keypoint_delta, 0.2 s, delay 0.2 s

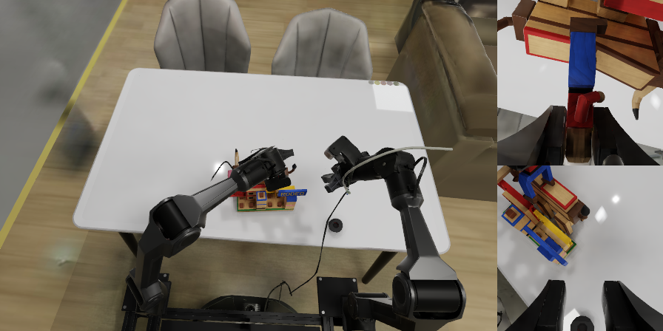R 230 723 398, -37 87 34, 74 5 67, 25. L 51 780 486, 0 82 57, -97 13 -19, 16. Camera 960, 0 86 51, 100 0 0

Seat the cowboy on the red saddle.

R500500500497500497503500503 L512492498526478531497483519
